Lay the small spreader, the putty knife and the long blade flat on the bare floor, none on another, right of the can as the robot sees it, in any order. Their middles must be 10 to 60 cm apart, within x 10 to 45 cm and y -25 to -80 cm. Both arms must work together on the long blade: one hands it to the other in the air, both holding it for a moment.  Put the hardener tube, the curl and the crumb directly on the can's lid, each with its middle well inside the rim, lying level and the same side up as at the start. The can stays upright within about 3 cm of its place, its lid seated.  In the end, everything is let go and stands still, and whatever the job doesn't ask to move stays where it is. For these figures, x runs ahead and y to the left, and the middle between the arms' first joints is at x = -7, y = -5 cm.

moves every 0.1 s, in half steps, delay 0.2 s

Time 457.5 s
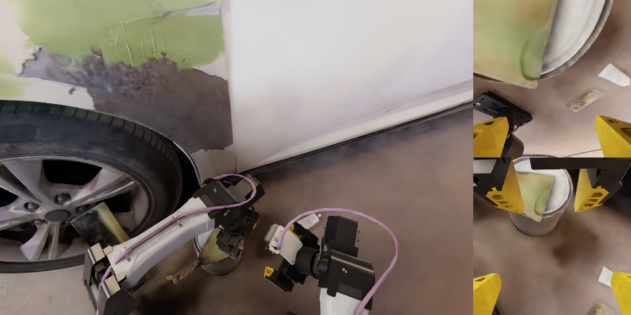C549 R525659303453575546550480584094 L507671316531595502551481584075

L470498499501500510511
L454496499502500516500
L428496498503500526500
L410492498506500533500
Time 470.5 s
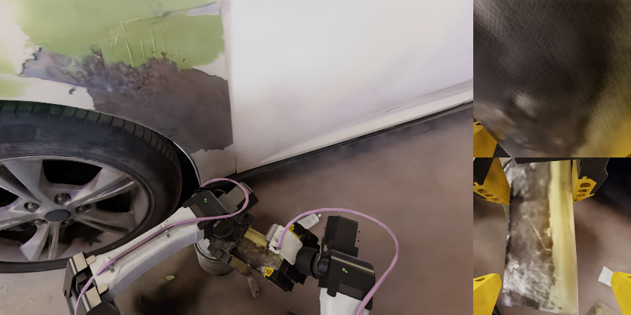C549 R525659303453575546550481584094 L502672315530595511552474581088

L517480508501500490490
L515480506501500490490
L515480506501500492490
L515480506503500492490
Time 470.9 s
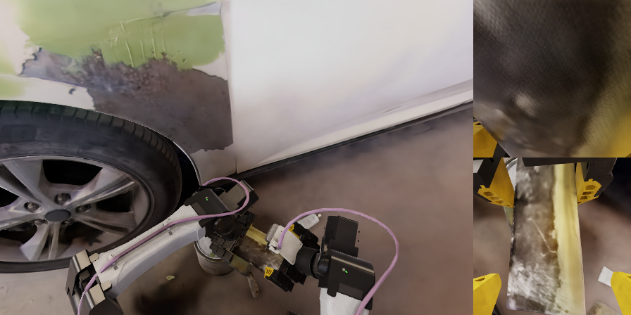C549 R525659303453575546550481584094 L503672316532594510551474582088

L511484505503500492490
L506494503
hold
hold
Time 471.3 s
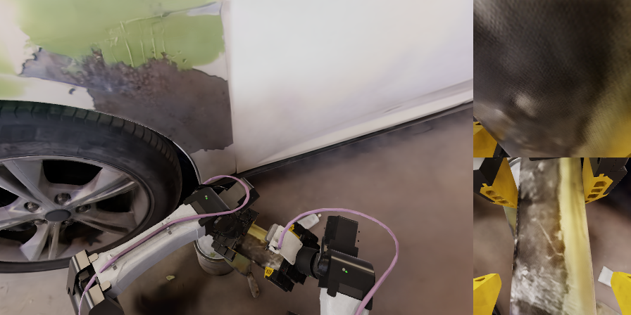C549 R525659303453575546550481584094 L505670317535593511551471581088

hold
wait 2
R491500505502500496500
R483500508503502492500
R472506517505502487500
